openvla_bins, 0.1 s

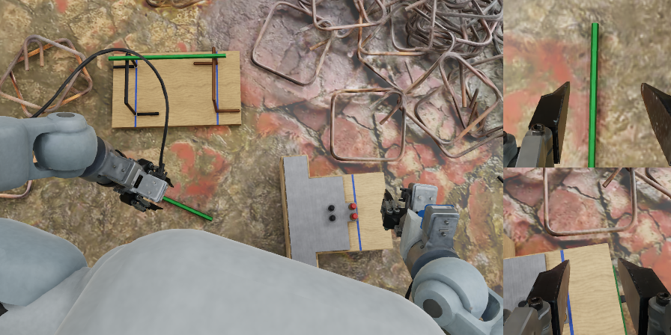R 280 50 914, 3 -41 91, 100 5 -1, 33. L -184 62 997, 38 33 87, -40 90 -17, 49. Camera 1174, 0 -18 -98

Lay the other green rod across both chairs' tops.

128 128 128 128 128 128 87 128 128 128 128 128 128 121
